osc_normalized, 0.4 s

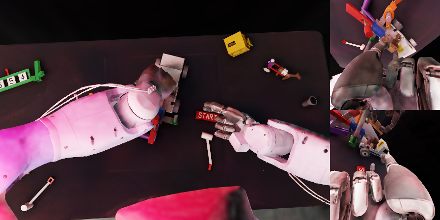R 410 -126 83, 47 88 -8, 8 5 100, 32, tips -53 -68 200, -49 -108 200, -28 -75 101, -8 -76 93, 11 -84 84. L 457 17 132, 8 13 -99, 90 -44 1, 20, tips -46 81 194, -45 110 193, -28 79 97, -7 80 91, 12 87 82. Camera 240 24 946, 20 -2 -98, -11 -99 0

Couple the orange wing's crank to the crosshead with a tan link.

[0.000, 0.000, 0.000, 0.000, 0.000, 0.000, 0.27, 0.000, 0.000, 0.000, 0.000, 0.000, 0.000, 0.000, 0.000, 0.000, 0.000, 0.000, 0.000, 0.000, 0.000, 0.000, 0.015, 0.053, -0.031, 0.000, -0.014, 0.011, 1.00, 0.000, 0.000, 0.000, 0.000, 0.000, 0.000, 0.000, 0.000, 0.000, 0.000, 0.000, 0.000, 0.000, 0.000, 0.000]
